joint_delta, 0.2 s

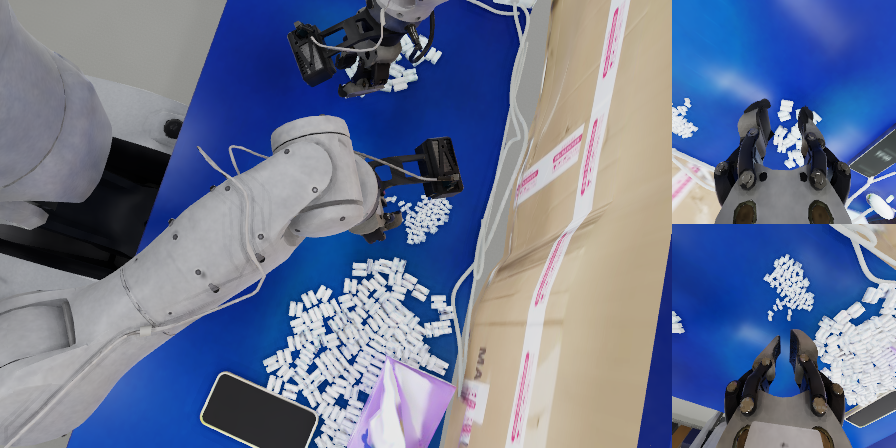R joints -43 -88 34 -73 -61 24 77, 460 50 57, 30 17 -94, 47 -88 -1, 12. L joints 7 -46 19 -78 123 -52 45, 365 234 51, -28 -24 -93, -60 80 -3, 36. Camera 446 -127 790, -5 19 -98, 96 27 0

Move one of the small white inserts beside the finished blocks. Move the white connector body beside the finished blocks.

R504453490571496500465499 L481468543511508518506499
